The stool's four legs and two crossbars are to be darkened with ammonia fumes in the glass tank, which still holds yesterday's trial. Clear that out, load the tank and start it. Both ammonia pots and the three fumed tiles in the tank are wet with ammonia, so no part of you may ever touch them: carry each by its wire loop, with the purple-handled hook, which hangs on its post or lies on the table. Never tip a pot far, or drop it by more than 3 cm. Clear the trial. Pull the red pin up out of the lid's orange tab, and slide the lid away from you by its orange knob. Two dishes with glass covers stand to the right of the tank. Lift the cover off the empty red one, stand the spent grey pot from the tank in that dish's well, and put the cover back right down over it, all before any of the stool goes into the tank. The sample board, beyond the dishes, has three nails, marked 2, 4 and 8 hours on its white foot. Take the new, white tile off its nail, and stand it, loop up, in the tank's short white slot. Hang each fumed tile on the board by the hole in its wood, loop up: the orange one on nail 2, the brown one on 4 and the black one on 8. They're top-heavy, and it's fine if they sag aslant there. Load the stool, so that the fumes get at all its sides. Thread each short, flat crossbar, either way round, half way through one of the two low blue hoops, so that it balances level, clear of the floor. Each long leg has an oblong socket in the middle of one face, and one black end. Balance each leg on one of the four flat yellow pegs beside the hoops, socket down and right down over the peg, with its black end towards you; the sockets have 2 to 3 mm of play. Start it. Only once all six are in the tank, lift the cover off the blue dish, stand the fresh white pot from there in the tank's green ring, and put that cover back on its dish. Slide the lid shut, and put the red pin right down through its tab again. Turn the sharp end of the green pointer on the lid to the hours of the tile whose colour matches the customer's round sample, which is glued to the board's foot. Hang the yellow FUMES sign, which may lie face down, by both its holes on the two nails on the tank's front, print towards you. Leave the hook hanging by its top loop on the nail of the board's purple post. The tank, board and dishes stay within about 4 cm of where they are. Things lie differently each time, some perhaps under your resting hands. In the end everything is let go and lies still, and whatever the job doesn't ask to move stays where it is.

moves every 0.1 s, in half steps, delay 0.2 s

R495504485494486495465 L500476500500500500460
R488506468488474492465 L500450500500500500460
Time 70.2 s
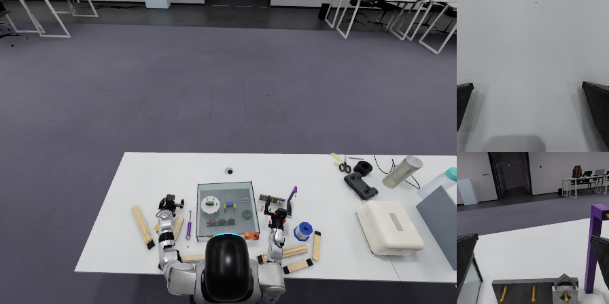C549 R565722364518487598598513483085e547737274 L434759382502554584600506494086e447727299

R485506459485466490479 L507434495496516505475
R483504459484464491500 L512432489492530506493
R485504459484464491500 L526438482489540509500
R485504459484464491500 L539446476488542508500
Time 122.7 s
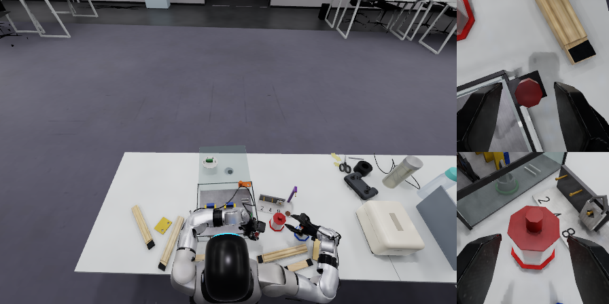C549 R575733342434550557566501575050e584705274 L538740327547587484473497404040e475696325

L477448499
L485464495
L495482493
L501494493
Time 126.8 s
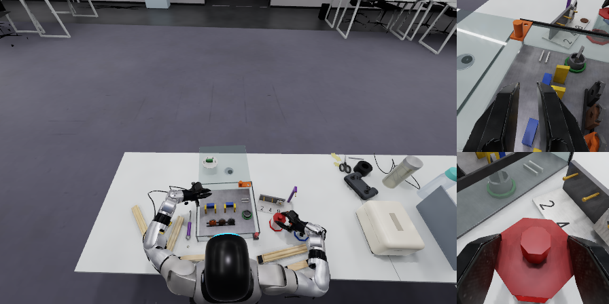C549 R567742349434550556565501576050e582710279 L486722371584540537540501408013e437705309

L487504510501496496500
L489504507
L495502503
L498506499
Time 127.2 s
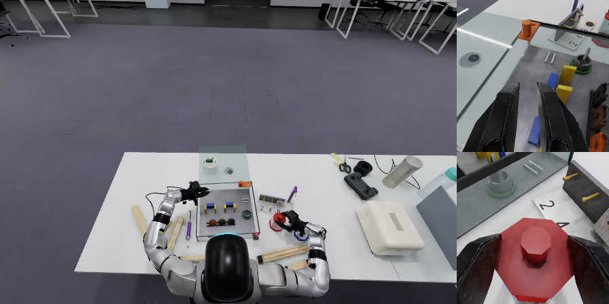C549 R567742349434550556565501576050e582710279 L483722373584538540543500410013e437705309

L500504497
L500504497
L501504498
L501504498
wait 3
R500500500500500500460
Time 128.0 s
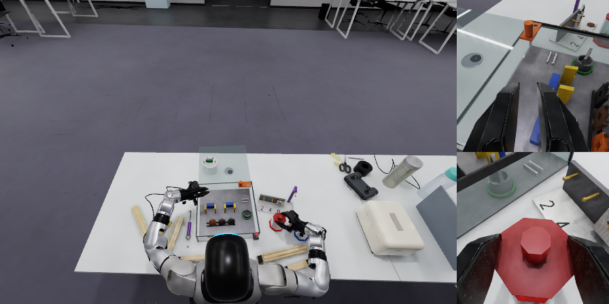C549 R567742349434550556565501576050e582710279 L483722374584537540543501410013e437705309

R500500500500500500460
R500500500500500500465
R500500500500500500482
R500500500500500500482
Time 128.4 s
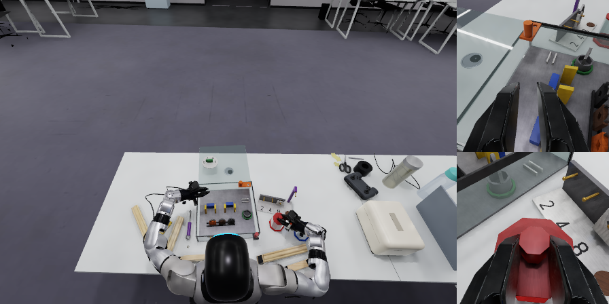C549 R567742349434550556565501576018e582710279 L483722373584537540543501410013e437705309

R500500500500500500482
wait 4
R500488500
R500476500
R502454501
R500436503
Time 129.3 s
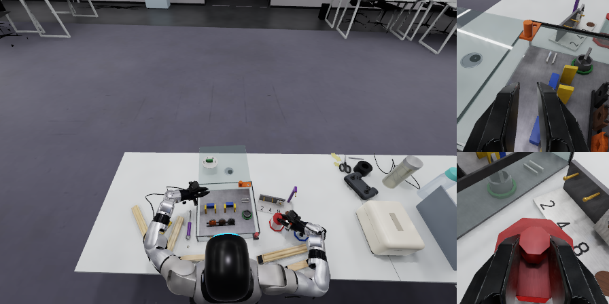C549 R566741349434551556565501576018e583710279 L483722373584538540543501410013e437705309

R500428503
R500426503
R500426503
R499426502
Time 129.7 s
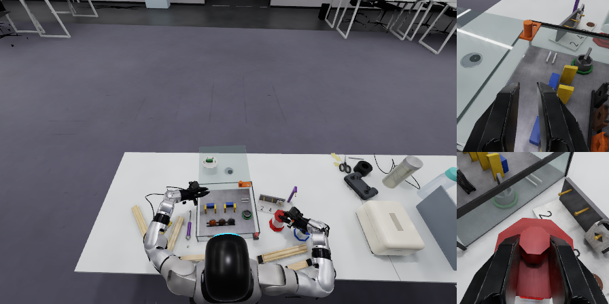C549 R567732349435551556566501576018e584705278 L483722373584538540543501410013e437705309

R487464478
R475504455
R474514459
R472512465507500501490
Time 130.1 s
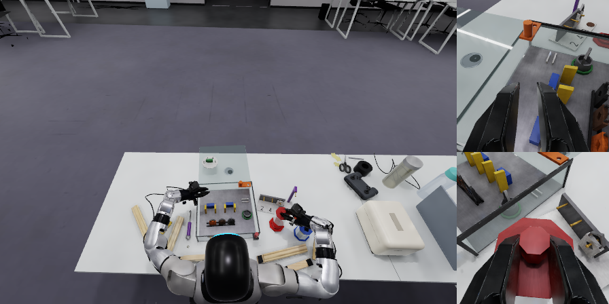C549 R566725346435551555566503575018e585701276 L483722373584538540543501410013e437705309

R471522460
R471530454
R473526458505498497490
R474526462505498497490
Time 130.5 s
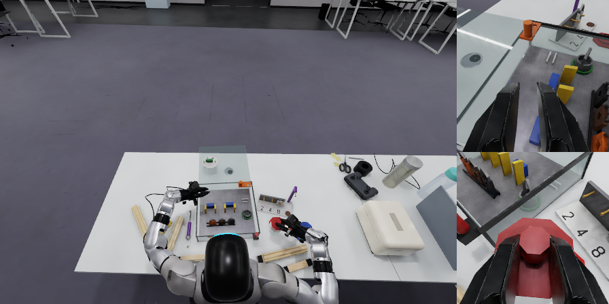C549 R560730338434550556566504575018e583704267 L483722373584538540543501410013e437705309

R477528465
R479524472
R487518481
R494518492
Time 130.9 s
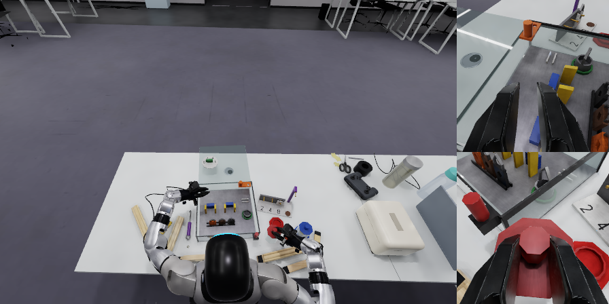C549 R556735331434550557566502575018e580707259 L483722373584538540543501410013e437705309

R498522496
R500524497
R501522496
R501520496
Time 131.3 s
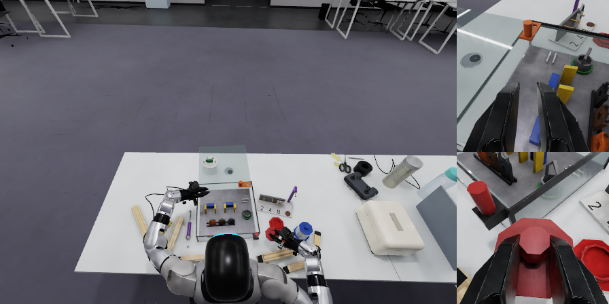C549 R554738329434550556565501576018e579708258 L483722373584538540543501410013e437705309

R501516498
R501512498
R500512497
R501512496
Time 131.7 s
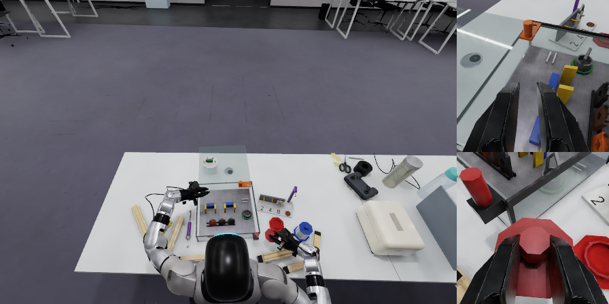C549 R554741329434550556565501576018e578710258 L483722373584538540543501410013e437705309

R500512497
R500508497
R500504497
R500502497
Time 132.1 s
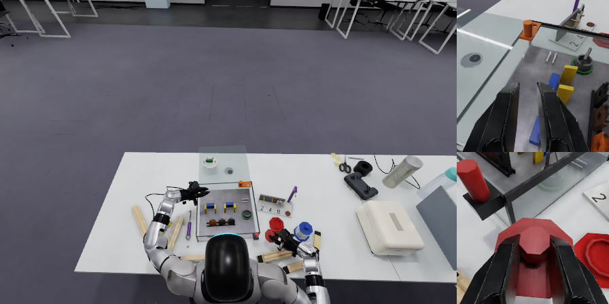C549 R555743329434550556566501576018e578710258 L483722373584538540543501410013e437705309

R500502497
R500502497
R500502497
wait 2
R500502497498500499532
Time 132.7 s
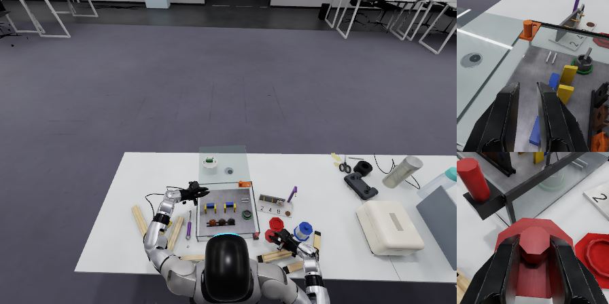C549 R554743329434550557565501576018e578710258 L483722373584538540543501410013e437705309

R501502498498500499532
R500502500498500499525
R500500500500500500506
hold
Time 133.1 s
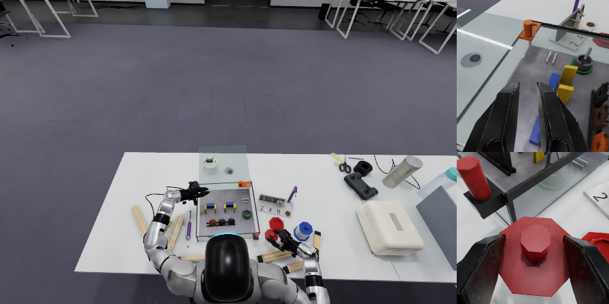C549 R555743329434550556566501575046e578710258 L483722373584538540543501410013e437705309

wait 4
R513484490
R527468478
R535452472
R535446475
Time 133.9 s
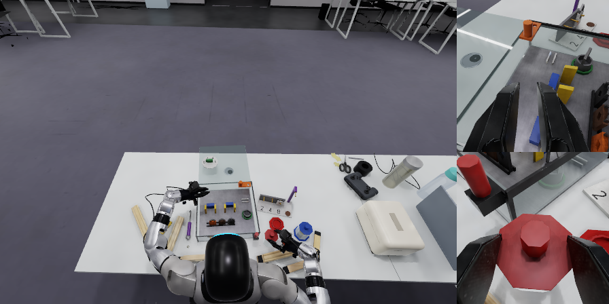C549 R556742328435551556566501575049e578709257 L483722373584538540543501410013e437705309

R523462488
R511478499
R504492501
R504496501
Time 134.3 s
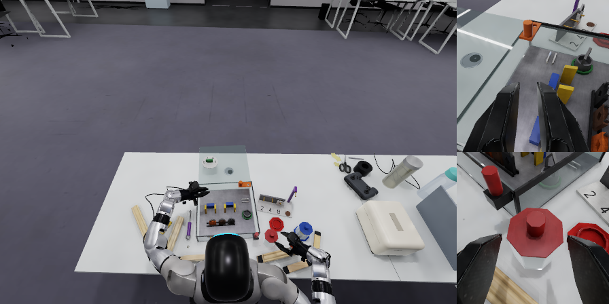C549 R561736324434550556566501576049e577705253 L483722373584538540543501410013e437705309

hold
hold
hold
hold
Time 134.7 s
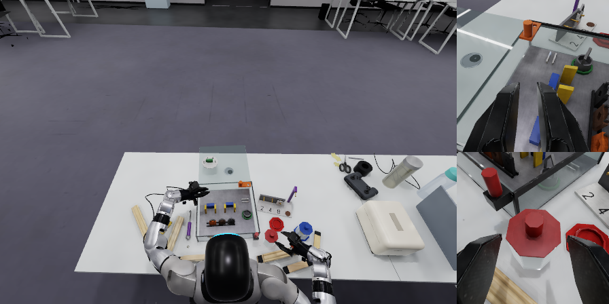C549 R561735324434550557566501575049e578705253 L483722373584538540543501410013e437705309

hold
hold
L497502503509498511529
L493504505520498523529
L491506508528500532516
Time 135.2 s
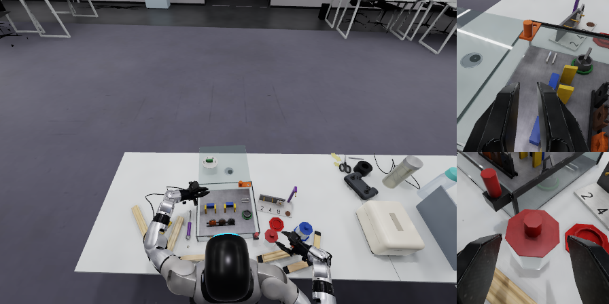C549 R561735324434550557566501575049e578705253 L483722374583538540543501410020e437705309

L488506511531502534500
L484506515531504534500
L480502517534504534500
L477498520534506534500
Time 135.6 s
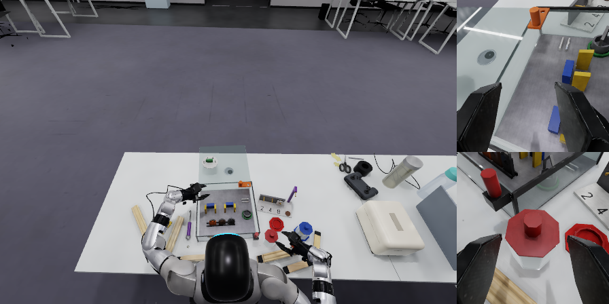C549 R561735324434550557566501575049e578705253 L481724375576545546540522411042e436705308

L473498522534508534500
L472498523532510533500
L468500522532510533500
L469502521531512532500
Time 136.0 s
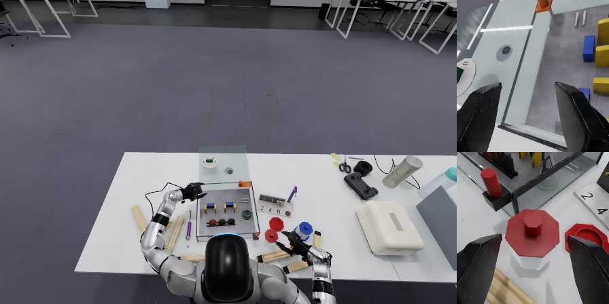C549 R561735324434550557566501575049e578705253 L478724378569550552529546416042e436704308

L469502518531514532500
L467502517531516532500
L470502514530518533500
L471504509528520532500
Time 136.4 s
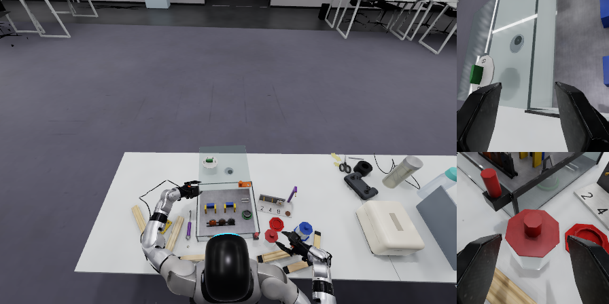C549 R561735324434550557566501575049e578705253 L473725381564553556512565425042e436703309

L472506505525522532500
L472510499524524531500
L473510495522524532500
L474514488520526533500
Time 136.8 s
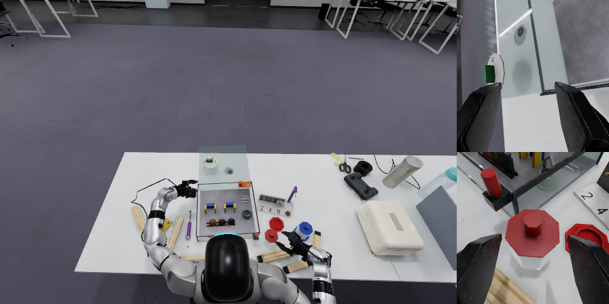C549 R561735324434550557566501575049e578705253 L468726382561556557488577437042e438701311

L477516483518528531500
L478520476514528530500
L476526469510528532500
L479528463508530533500
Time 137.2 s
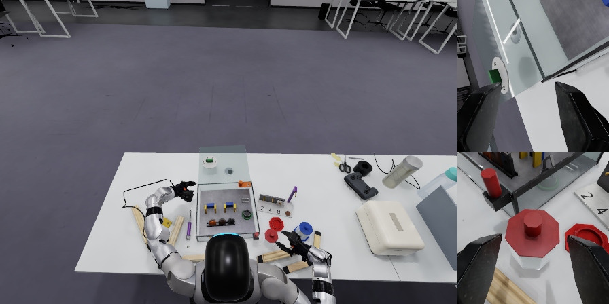C549 R561735324434550557566501575049e578705253 L464728381559559554464580452042e441697314

L477530462507530535500
L480530456503532534500
L488530453501534533500
L489532448498534533500
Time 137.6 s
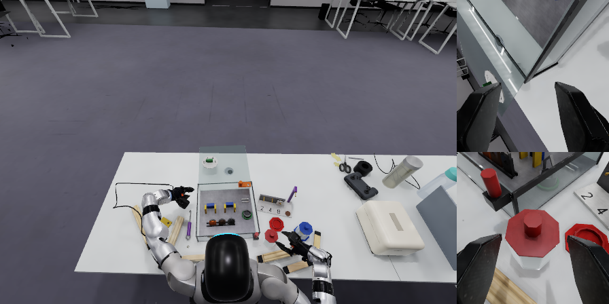C549 R561735324434550557566501575049e578705253 L461732375557567547442573465042e440694315

L491532445498534533500
L493536444494532532500
L494536442491530532500
L493536441487528534500
